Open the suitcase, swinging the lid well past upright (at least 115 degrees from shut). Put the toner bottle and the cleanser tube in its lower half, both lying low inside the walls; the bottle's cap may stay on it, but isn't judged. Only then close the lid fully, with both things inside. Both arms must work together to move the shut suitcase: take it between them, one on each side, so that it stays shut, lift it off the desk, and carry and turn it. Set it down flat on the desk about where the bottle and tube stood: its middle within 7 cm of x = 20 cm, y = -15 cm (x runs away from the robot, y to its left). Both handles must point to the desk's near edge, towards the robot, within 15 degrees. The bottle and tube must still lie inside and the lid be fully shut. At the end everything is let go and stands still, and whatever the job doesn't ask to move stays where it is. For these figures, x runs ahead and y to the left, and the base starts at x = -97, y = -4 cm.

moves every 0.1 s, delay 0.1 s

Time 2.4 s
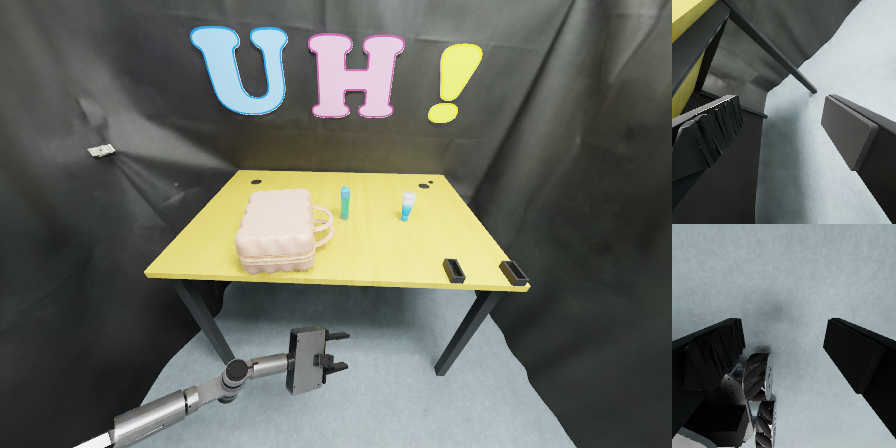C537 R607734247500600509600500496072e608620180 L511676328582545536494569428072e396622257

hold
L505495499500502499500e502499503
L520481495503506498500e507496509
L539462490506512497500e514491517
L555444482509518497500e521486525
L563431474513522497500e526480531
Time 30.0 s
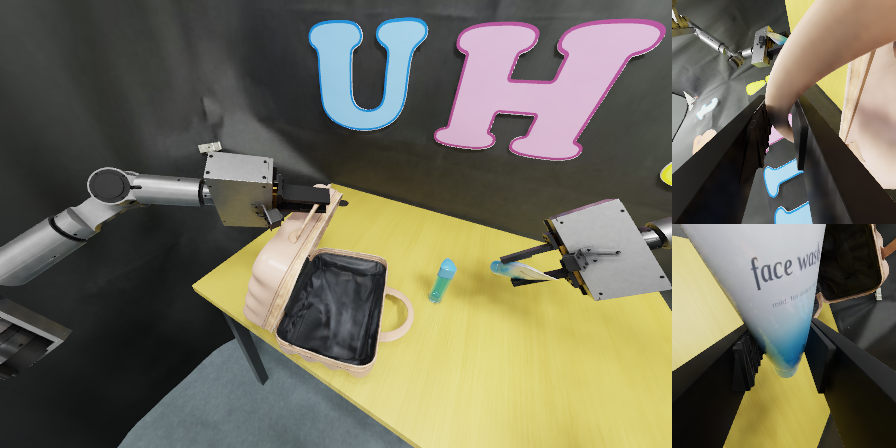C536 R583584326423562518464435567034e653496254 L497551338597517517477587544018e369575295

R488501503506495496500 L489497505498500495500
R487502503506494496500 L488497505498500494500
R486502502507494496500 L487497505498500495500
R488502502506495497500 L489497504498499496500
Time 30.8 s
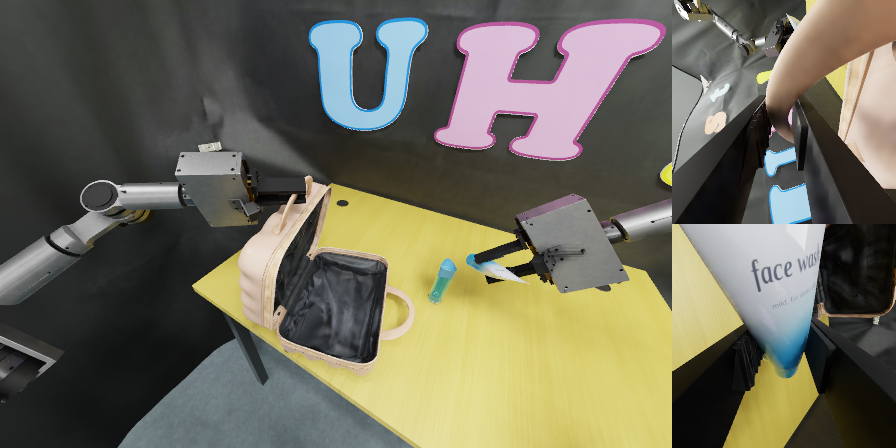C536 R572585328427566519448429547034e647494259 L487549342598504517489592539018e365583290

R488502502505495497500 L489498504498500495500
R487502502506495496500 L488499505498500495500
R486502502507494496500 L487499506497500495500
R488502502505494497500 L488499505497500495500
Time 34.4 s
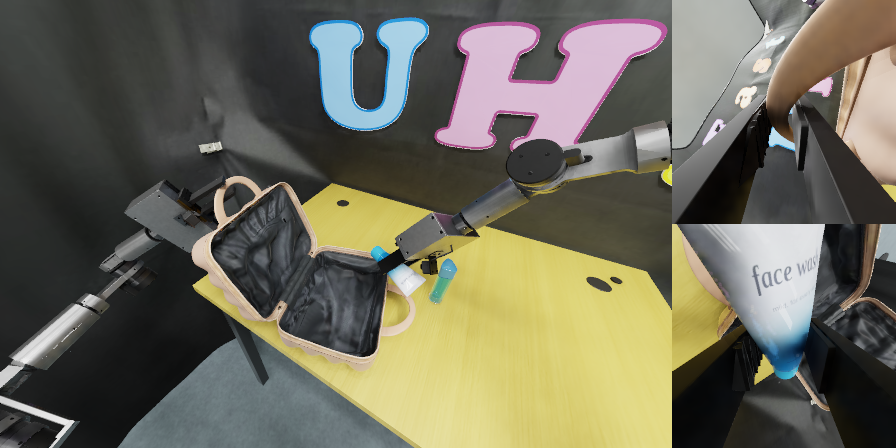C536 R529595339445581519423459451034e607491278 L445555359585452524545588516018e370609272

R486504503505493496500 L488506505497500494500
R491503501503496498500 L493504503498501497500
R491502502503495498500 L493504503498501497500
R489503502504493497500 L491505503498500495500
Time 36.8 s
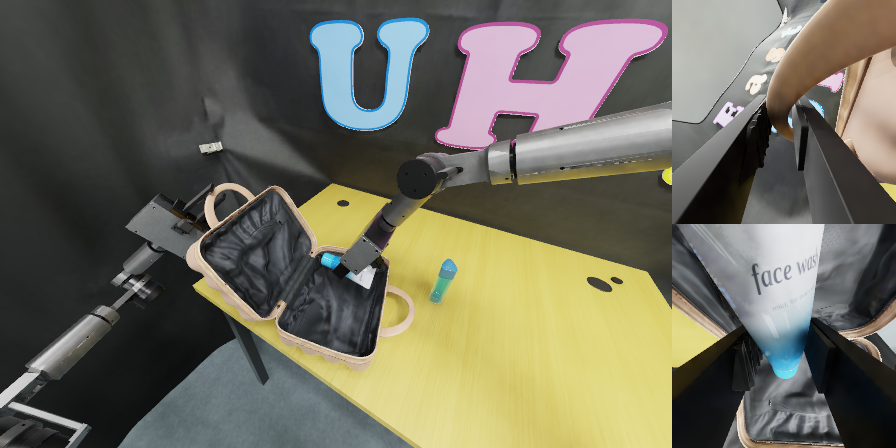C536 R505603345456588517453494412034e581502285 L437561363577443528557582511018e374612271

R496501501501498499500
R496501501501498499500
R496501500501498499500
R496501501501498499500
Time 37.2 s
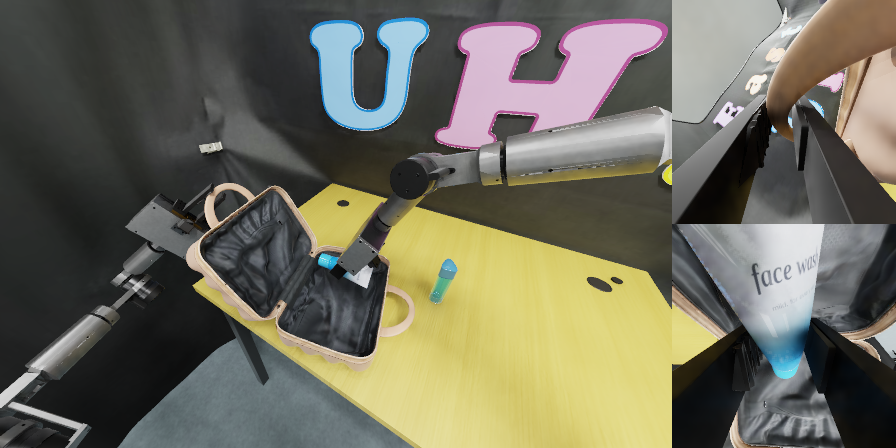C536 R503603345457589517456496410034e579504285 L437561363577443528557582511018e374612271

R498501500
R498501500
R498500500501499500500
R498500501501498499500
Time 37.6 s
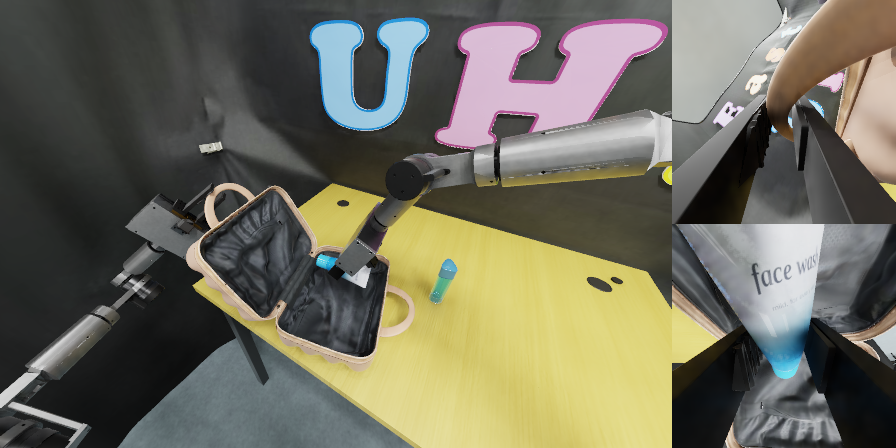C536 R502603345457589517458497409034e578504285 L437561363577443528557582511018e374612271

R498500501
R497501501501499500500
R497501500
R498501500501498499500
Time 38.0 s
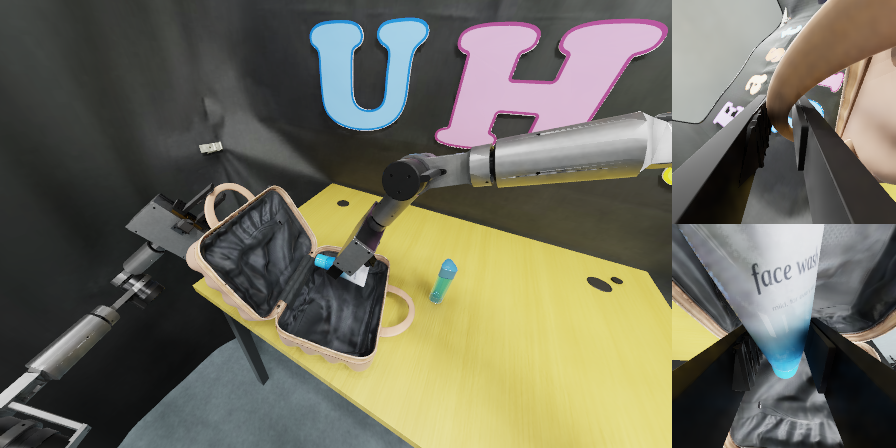C536 R501604346458589517459498409034e577505286 L437561363577443528557582511018e374612271

R498501500
R497500500
R498500501500499500500
R498501501501498499500
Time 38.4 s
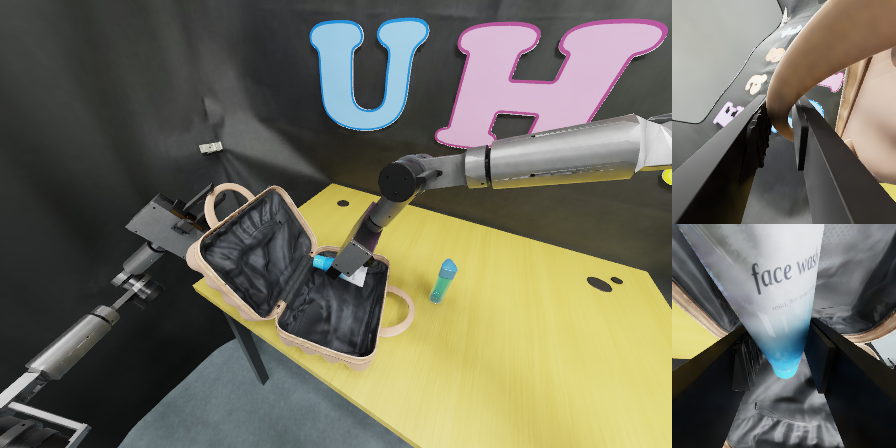C536 R500604345458589517461499408034e576505286 L437561363577443528557582511018e374612271

hold
hold
hold
hold
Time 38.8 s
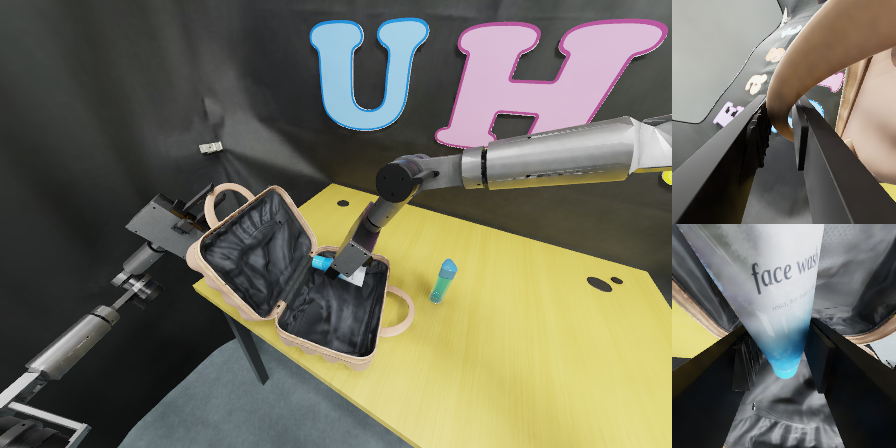C536 R500604346458589517463500407034e576506286 L437561363577443528557582511018e374612271

R501505502
R501511503
R502514503
R502514503
R502514503
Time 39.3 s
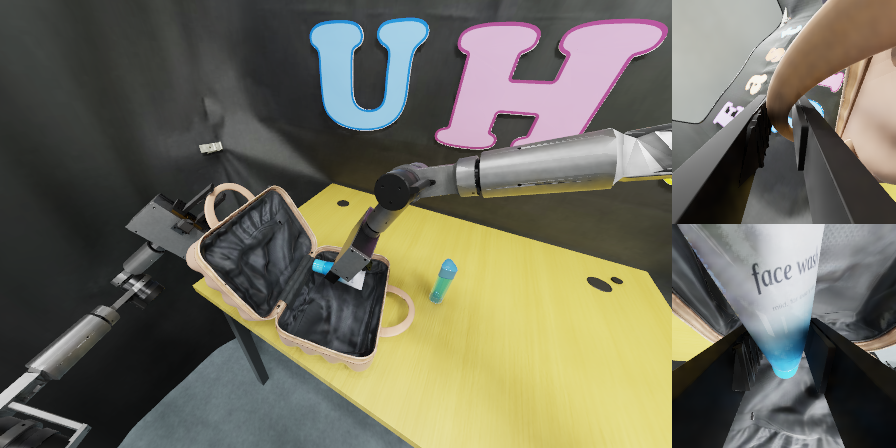C536 R500609346458589517463500407034e575508287 L437561363577443528557582511018e374612271

R502514504
R503514504
R502511503
R501511501
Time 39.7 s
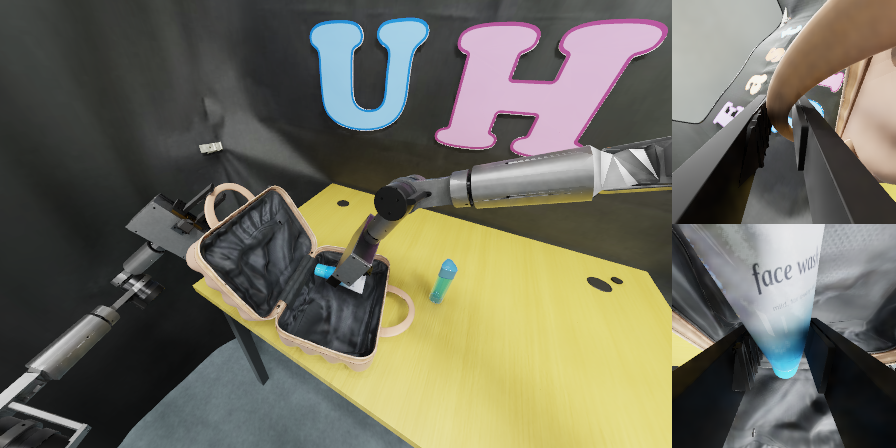C536 R501614348458589517463500407034e575512289 L437561363577443528557582511018e374612271

R500513500
R500515500
R500515500
R500515499
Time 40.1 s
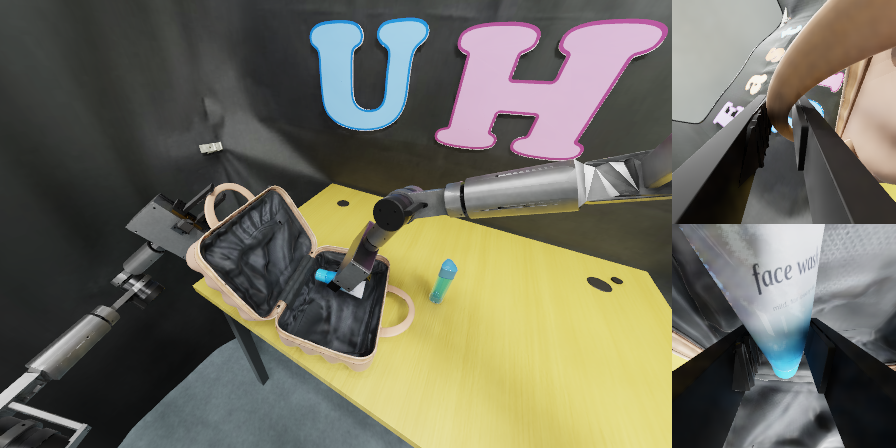C536 R501620348458589517463500407034e575515291 L437561363577443528557582511018e374612271

R500514499
R500514500
R501510500
R500507500
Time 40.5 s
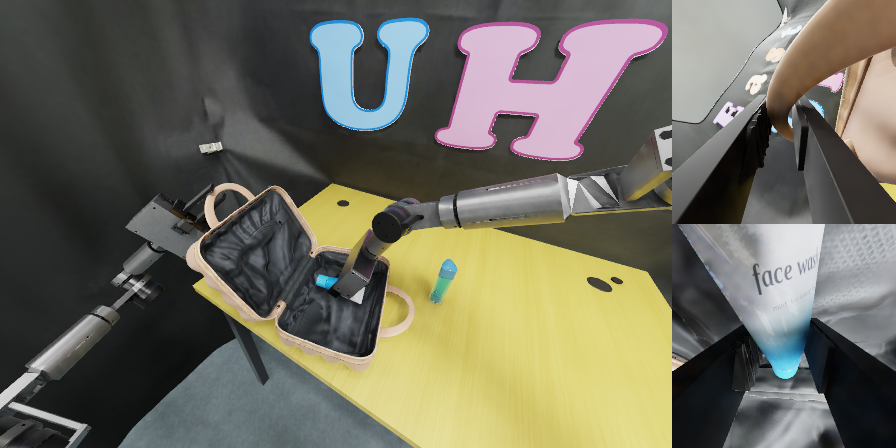C536 R501625348458589517463500407034e574518292 L437561363577443528557582511018e374612271

R500506500
R500507500
R500507500
R500505500
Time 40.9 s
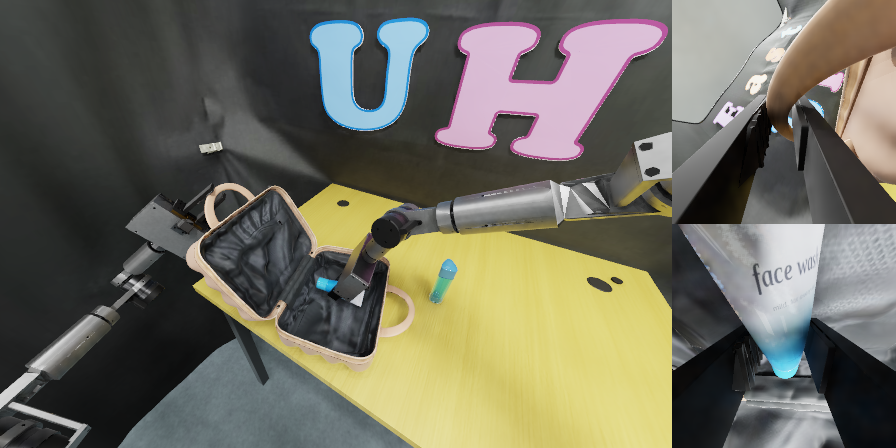C536 R501628348458589517463500407034e573520292 L437561363577443528557582511018e374612271

R500504500
R500502500500500500520
R500500500500500500520
R500500500500500500506
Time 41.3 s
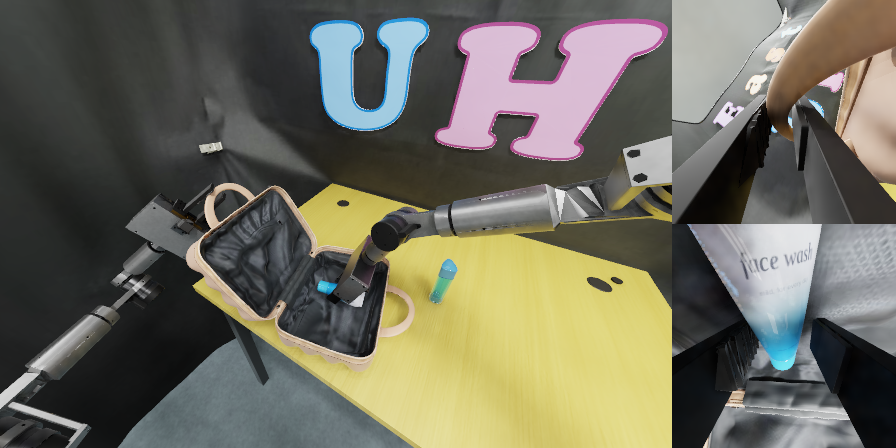C536 R501629348458589517463500407051e573521293 L437561363577443528557582511018e374612271

hold
hold
hold
R500494500
R500487500
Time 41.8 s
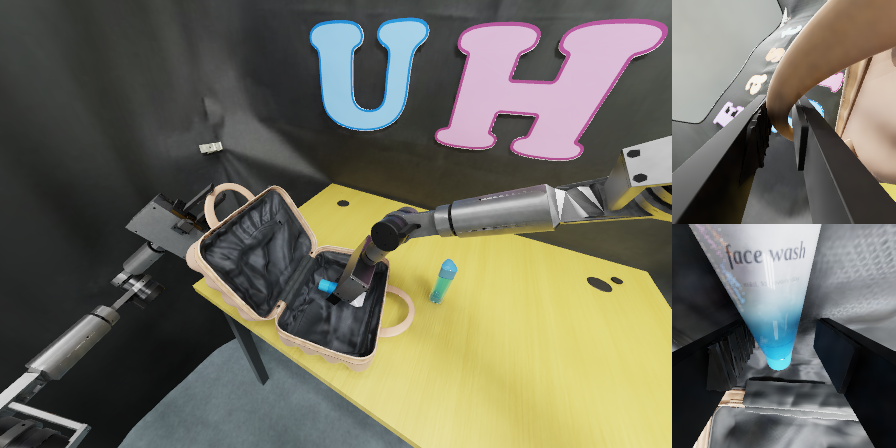C536 R501629348459589517463500407054e573520293 L437561363577443528557582511018e374612271

R500485500
R500485500
R500485500
R499490501
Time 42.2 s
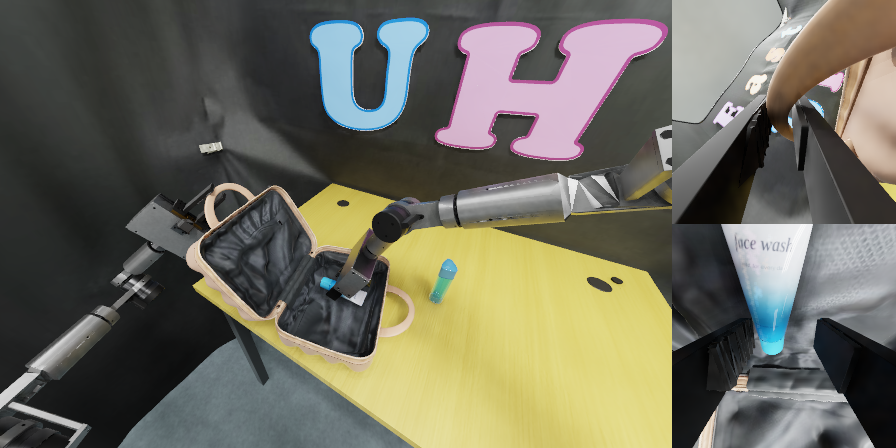C536 R501624348459590517463501407054e574518291 L437561363577443528557582511018e374612271

R499490501
R500488499
R500485500
R500485501
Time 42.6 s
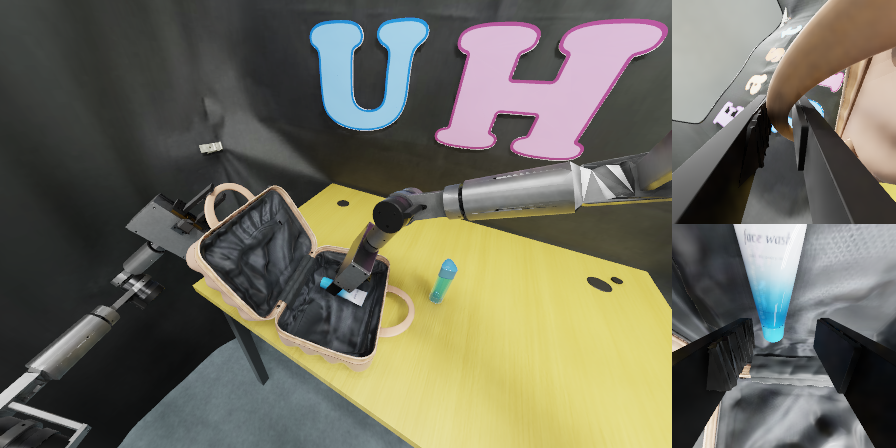C536 R501619348459590517463501407054e574515290 L437561363577443528557582511018e374612271

R500485501
R500486500
R499485500500500500518
R499485500500500500518
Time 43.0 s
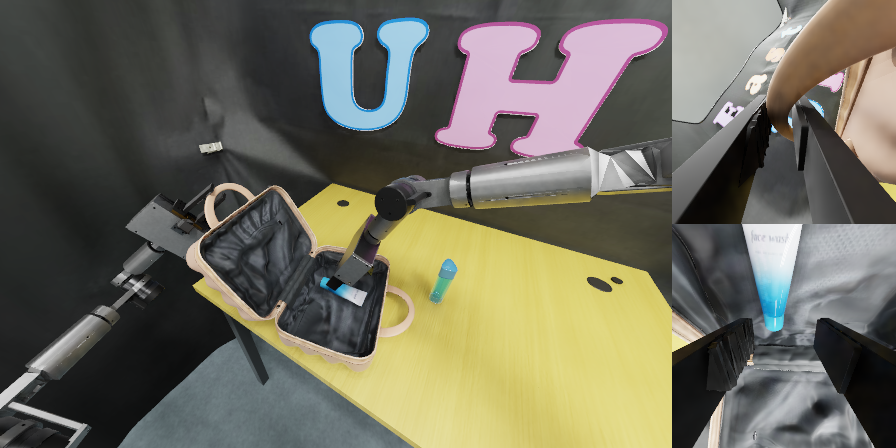C536 R501614348459590517463500407061e576512289 L437561363577443528557582511018e374612271

R500485501500501501505e506495499
R500485501e506495499
R500485500
R499486500
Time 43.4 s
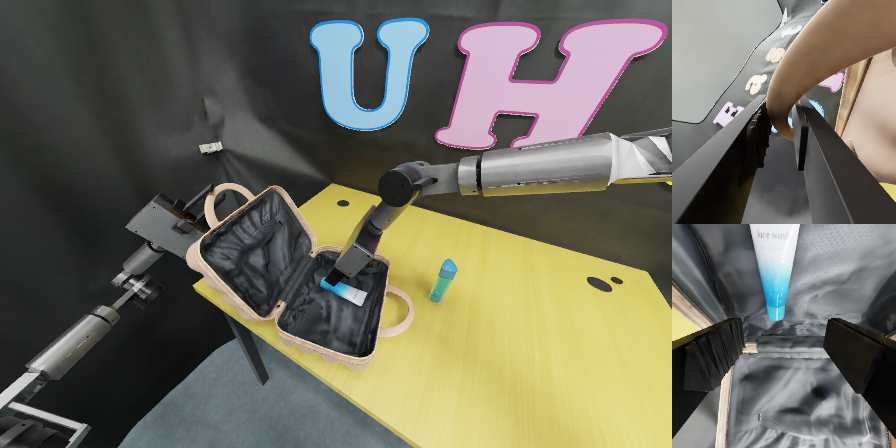C536 R502607348458589517462500407072e577509288 L437561363577443528557582511018e374612271

R500492500
R500497500
hold
hold
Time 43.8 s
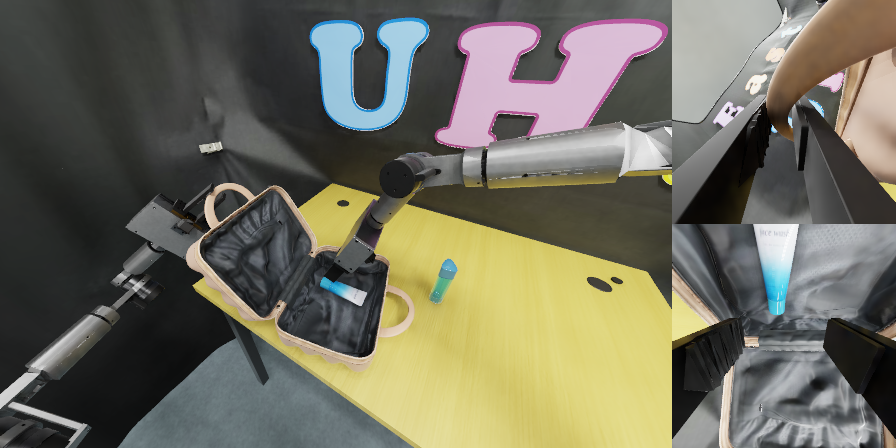C536 R501604349458589517462500407072e578508288 L437561363577443528557582511018e374612271

hold
R502499501e501500500
R506497504499504501500e504498501
R513494508497509502500e510496501
R520492511495513504500e515494501
R526490514494516505500e520492501
R532488516493520506500e525491500
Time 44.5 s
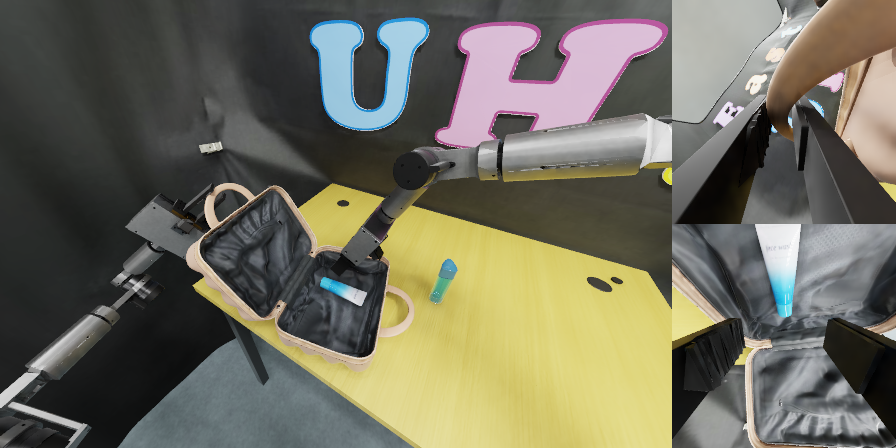C536 R508602352457588518449493414072e583506288 L437561363577443528557582511018e374612271

R537486516492523508500e530489499
R542484516490526509500e534489497
R545484515488528510500e538490496
R547485514487530512500e541491494
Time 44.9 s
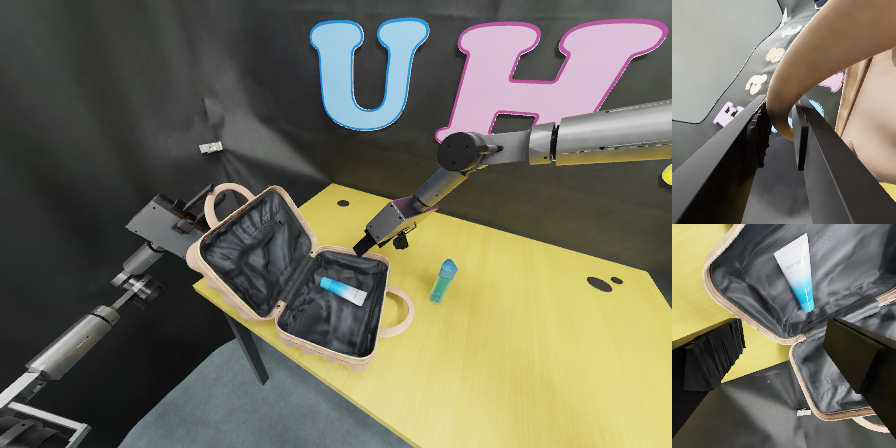C536 R524596358454586522424475440072e596502287 L437561363577443528557582511018e374612271

R550486511486532514500e544491492
R551487508485533515500e546492489
R550488504483534517500e547495487
R549490501482534519500e548498485
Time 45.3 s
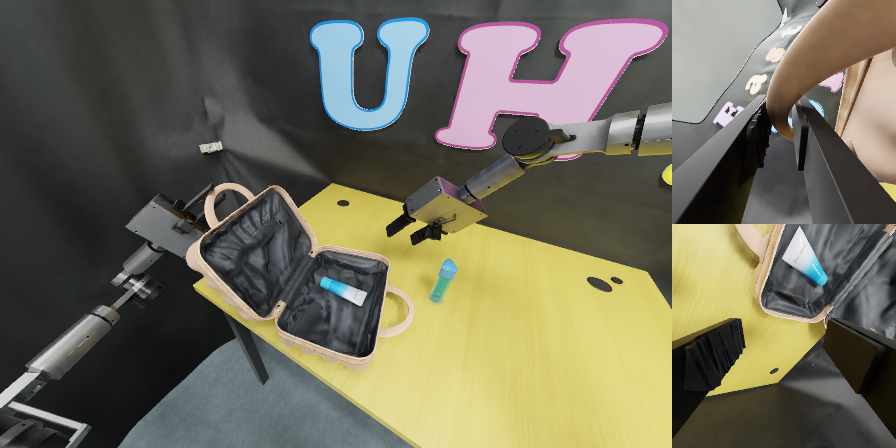C536 R544591361448581528415449489072e614499283 L437561363577443528557582511018e374612271

R547493498481533520500e548501484
R544496494479532520500e547504482
R540497491479532521500e546507481
R536499489479531522500e544510479
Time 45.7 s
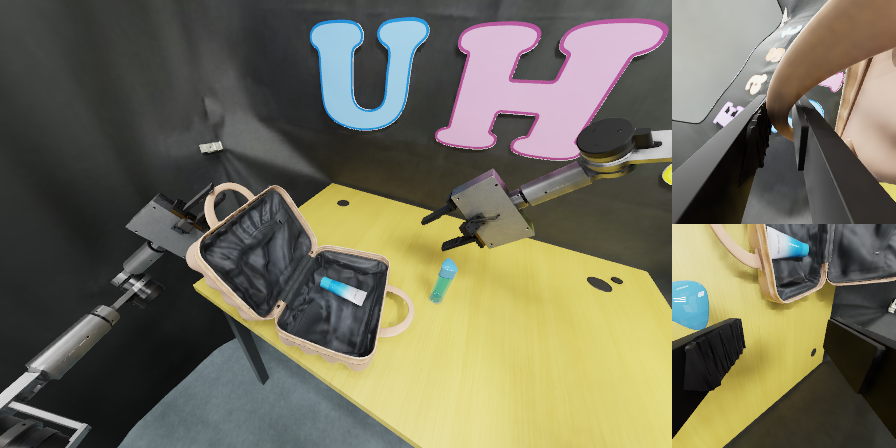C536 R563589360440573533442432545072e633500276 L437561363577443528557582511018e374612271

R531501486478529523500e542513479
R526503485478527523500e539515480
R521504484478525522500e535517480
R516504483478522522500e532519481
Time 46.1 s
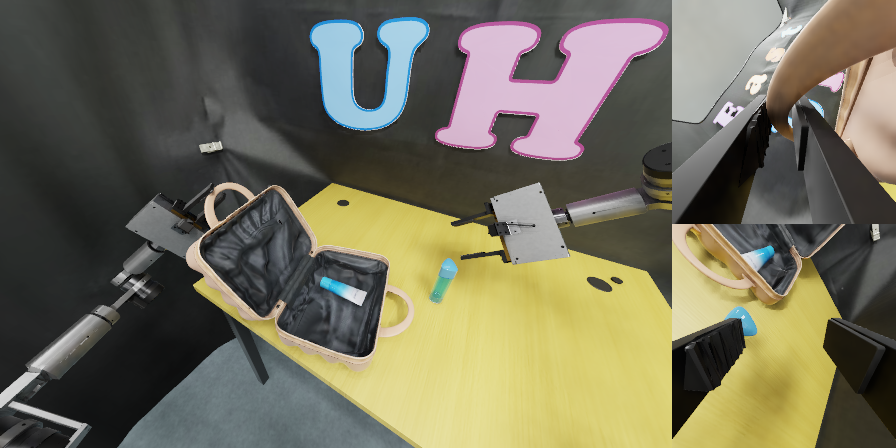C536 R575589353433563539493442581072e650505267 L437561363577443528557582511018e374612271

R512505483480520521500e529520482
R509505484481518520500e525519483
R505504485482515518500e521519485
R503504487484513516500e518517487
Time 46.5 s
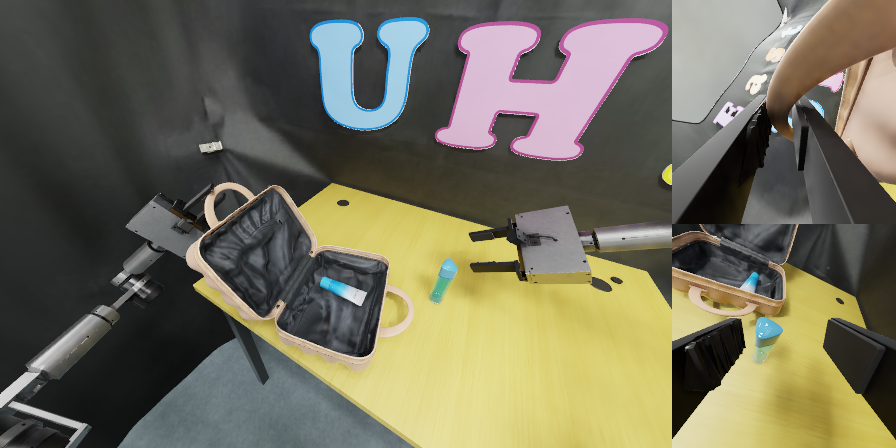C536 R580592346426553542532473591072e662512260 L437561363577443528557582511018e374612271

R501503489487510514500e514515489
R500502491490508511500e511512492
R500502493493506507500e508509494
R500501496496503504500e504506496
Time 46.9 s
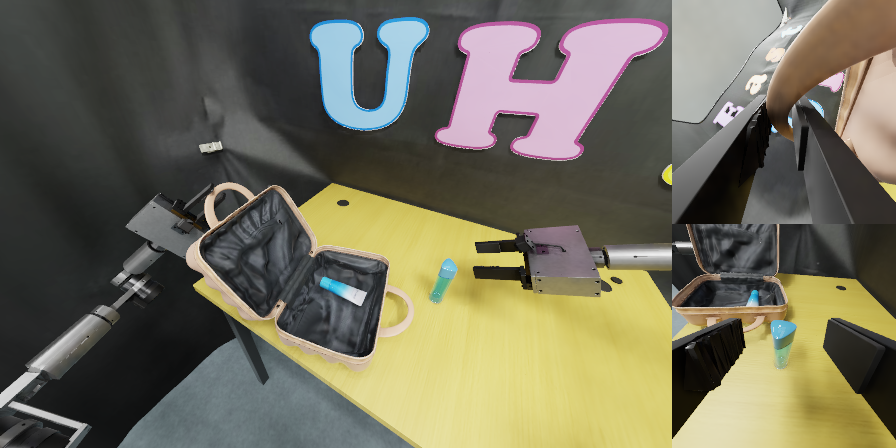C536 R580593342423547544548496588072e667518256 L437561363577443528557582511018e374612271

Re502503499
hold
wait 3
R499506501
R498512501
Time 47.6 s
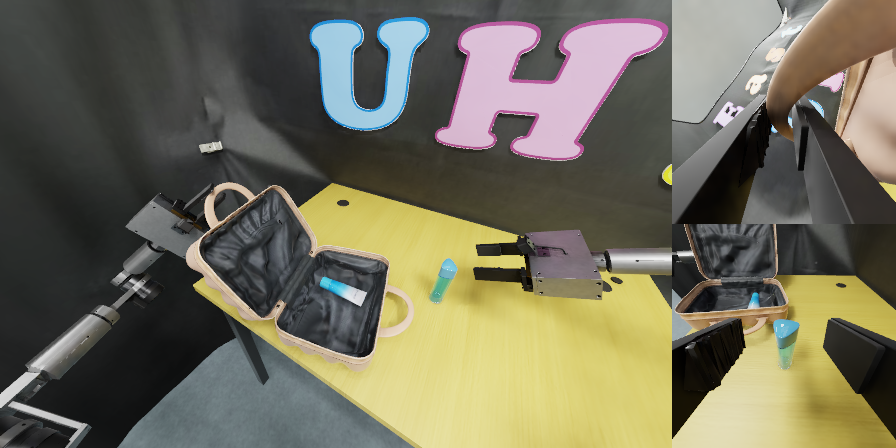C536 R580593341423546544550500587072e668520255 L437561363577443528557582511018e374612271

R497514501
R498514501
R498515501
R498512501
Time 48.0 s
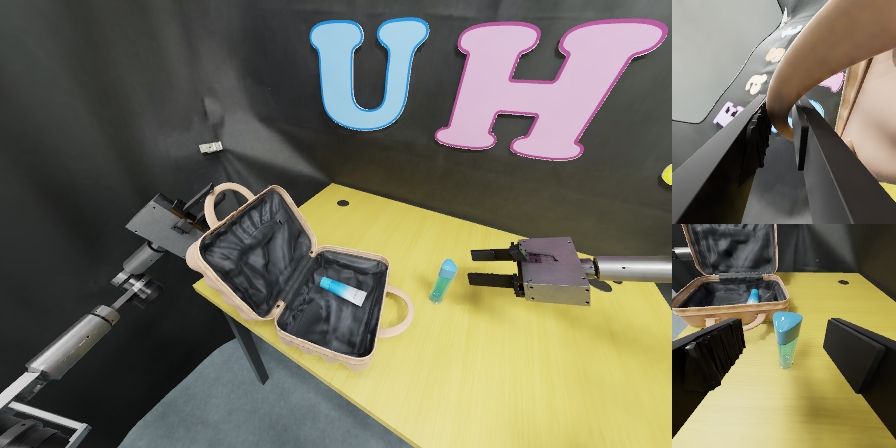C536 R579599342423545544550500587072e668524258 L437561363577443528557582511018e374612271

R498512501
R498513501
R498514501
R497514501
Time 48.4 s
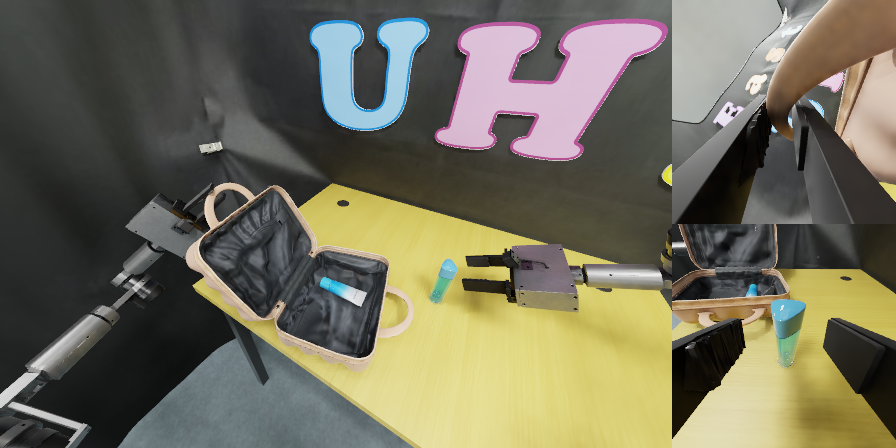C536 R578604342423545544550500587072e668527260 L437561363577443528557582511018e374612271

R497515501
R498512501
R498512501
R497513502
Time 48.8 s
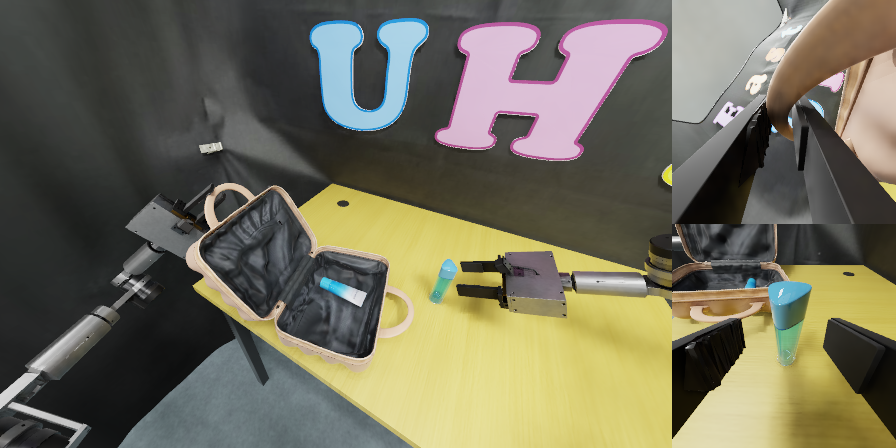C536 R577609343423545544550500587072e668531262 L437561363577443528557582511018e374612271

R497513502
R498512501
R498511501
R498510501
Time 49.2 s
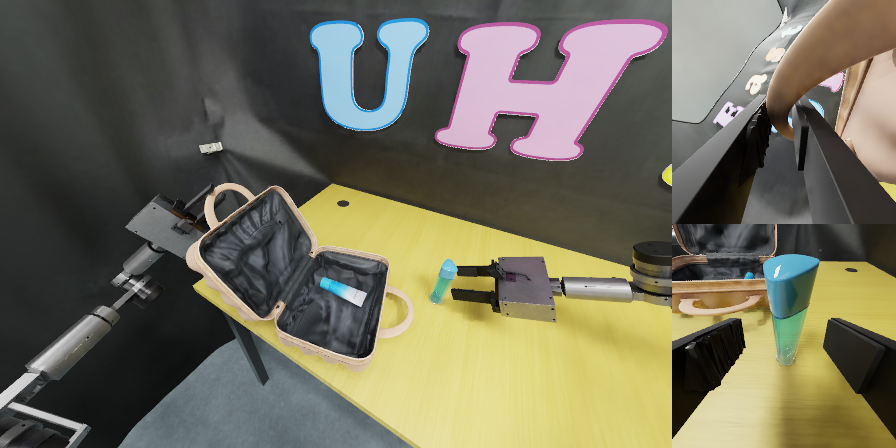C536 R575614344423545544549500587072e667535265 L437561363577443528557582511018e374612271

R498509501
R499506501
R497504501
R495503502
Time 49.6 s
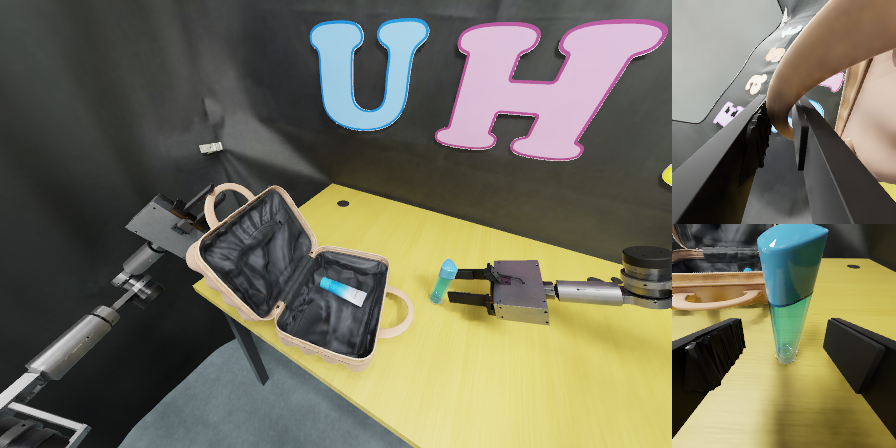C536 R575617344423546544550500587072e666537267 L437561363577443528557582511018e374612271

R495503503
R496502503
R496502502
R496502501
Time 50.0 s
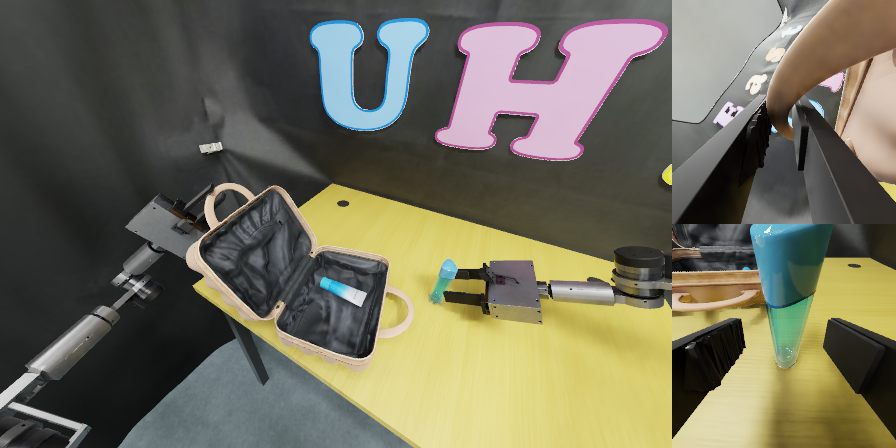C536 R573618346423545544550500587072e665537268 L437561363577443528557582511018e374612271

R497502501
R498501502
R498501502
R497501501
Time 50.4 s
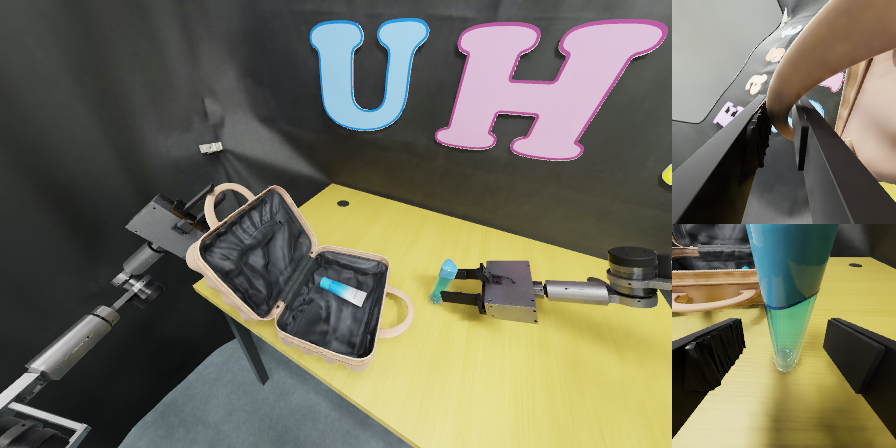C536 R572619346423546544550500587072e664538269 L437561363577443528557582511018e374612271

R498501501
R498501501
R498501501
R498501501
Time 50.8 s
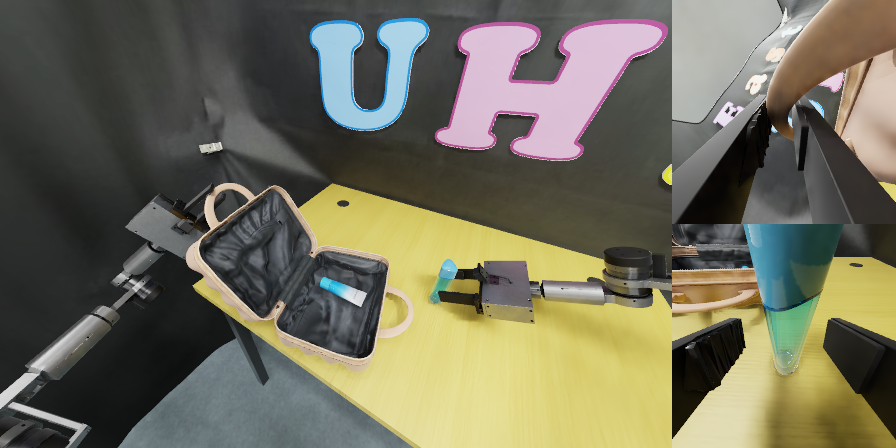C536 R571620347423546544550500587072e663538270 L437561363577443528557582511018e374612271

R499501502
R499500501
R499500500
R498500501
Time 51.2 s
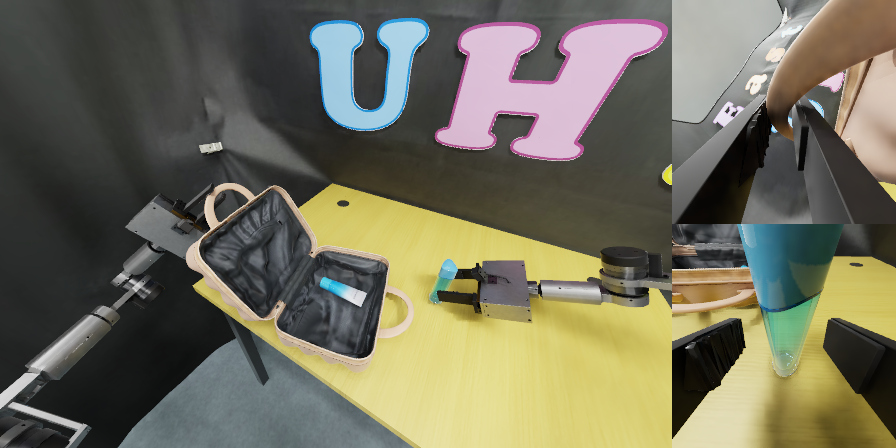C536 R570620347423546544550500587072e663539271 L437561363577443528557582511018e374612271

R498500501
R498500501
R498500502
R498500501
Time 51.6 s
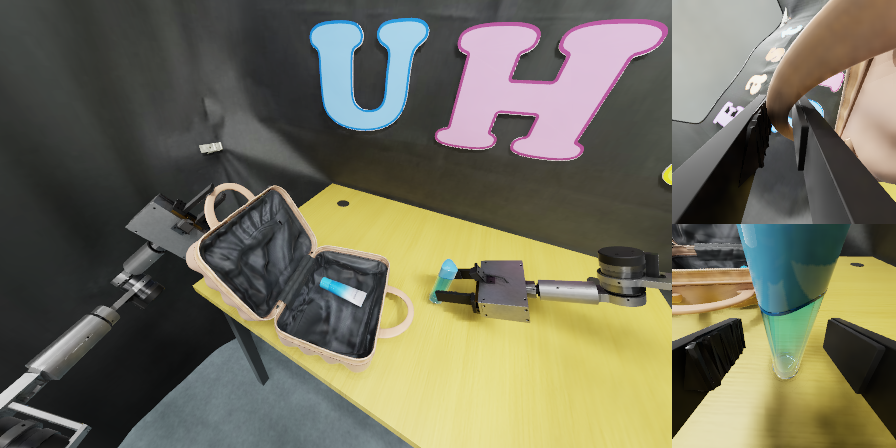C536 R569620348423546544550500587072e662539272 L437561363577443528557582511018e374612271

hold
hold
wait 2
R500499500500500500495
R500499500500500500495
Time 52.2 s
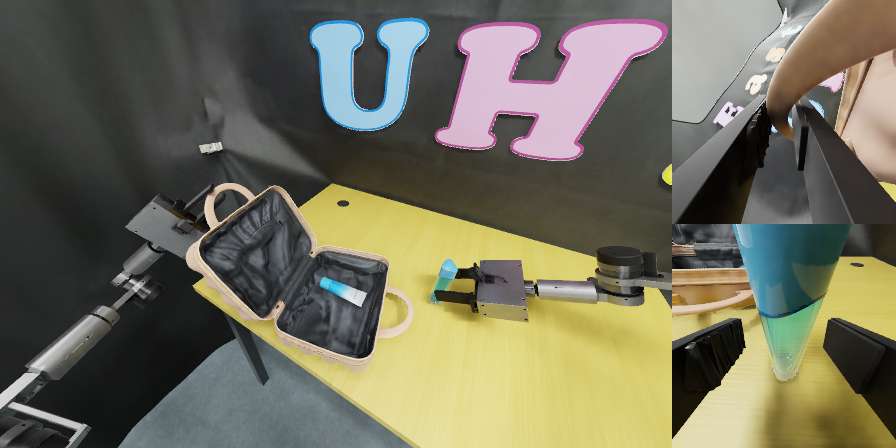C536 R569620348423546544550500587070e662539272 L437561363577443528557582511018e374612271

R500500500500500500493
R500500500500500500493
R500500500500500500493
R500499500500500500493
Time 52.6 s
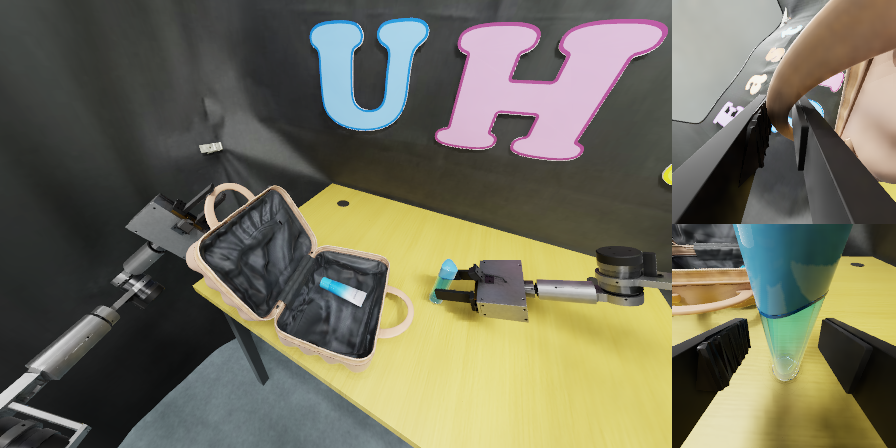C536 R569620348423546544550500587061e662539272 L437561363577443528557582511018e374612271

R500499500500500500493
R500499501500500500493
R500500500500500500493
R500500500500500500493
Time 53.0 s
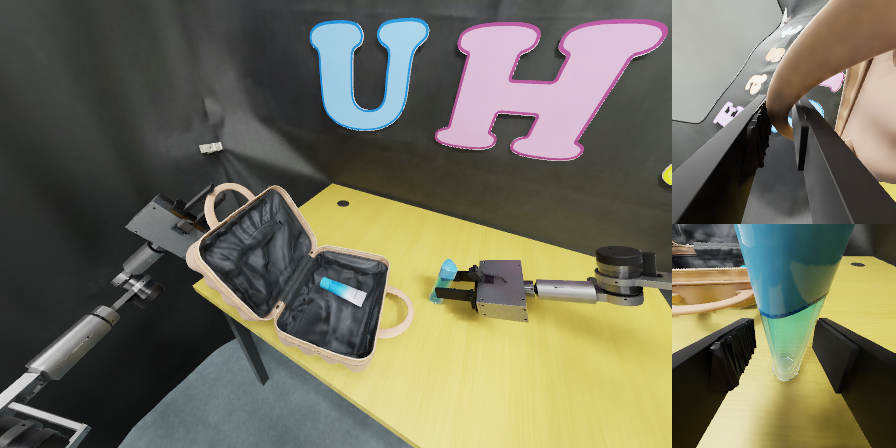C536 R569620348423546544550500587050e662539272 L437561363577443528557582511018e374612271

R500500500500500500493
R500499500500500500493
R500499500500500500493
R500499500500500500493
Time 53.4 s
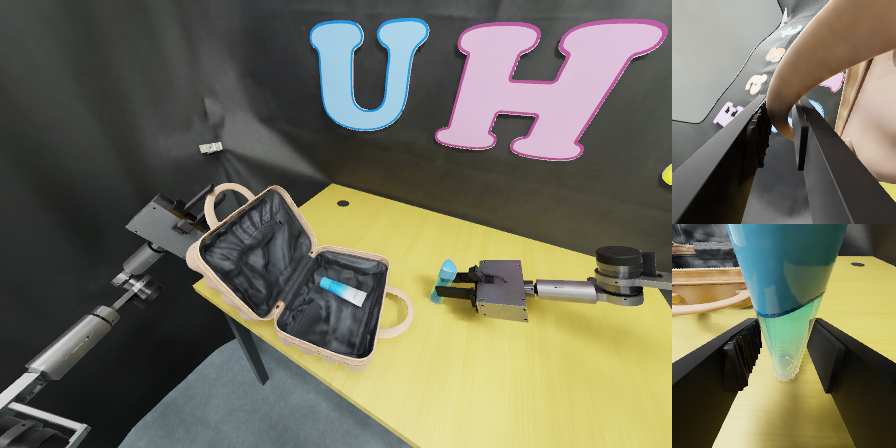C536 R569620348423546544550500587040e662539272 L437561363577443528557582511018e374612271

R500500500500500500493
R500500500500500500493
R500500500500500500495
R500499501500500500495
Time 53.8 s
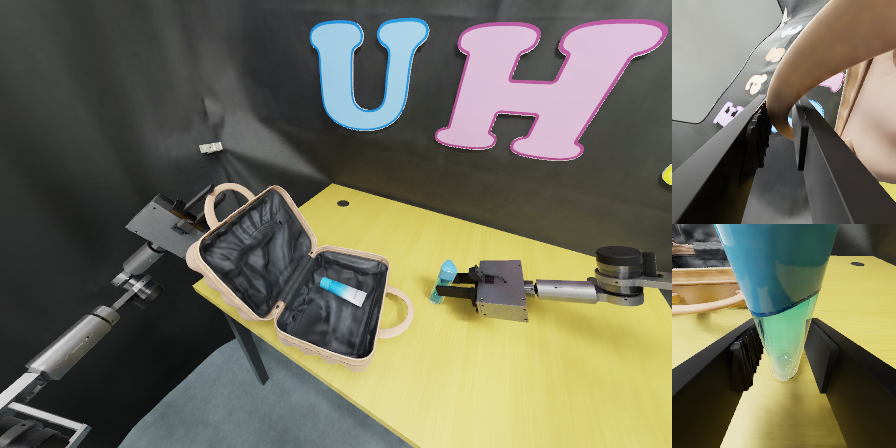C536 R569620348423546544550500587036e662539272 L437561363577443528557582511018e374612271

R500495500500500500506
R500491500
R500487500
R500485501
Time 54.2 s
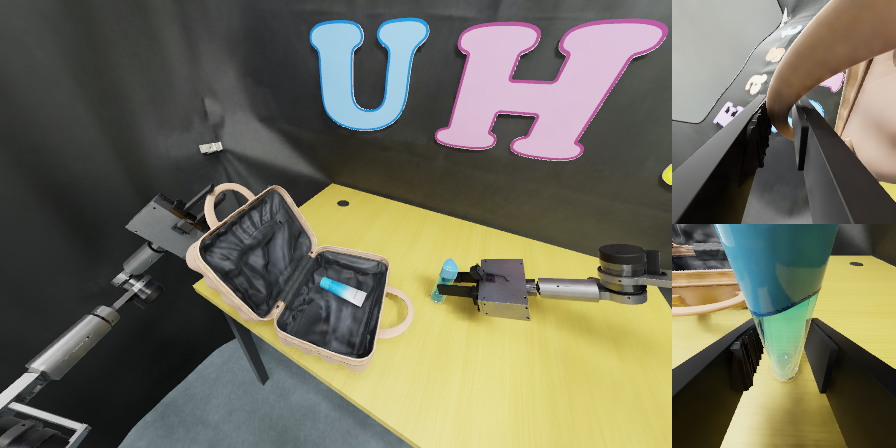C536 R570619348423546544550500587036e662537272 L437561363577443528557582511018e374612271

R500484501
R499483501
R499484501
R499484501
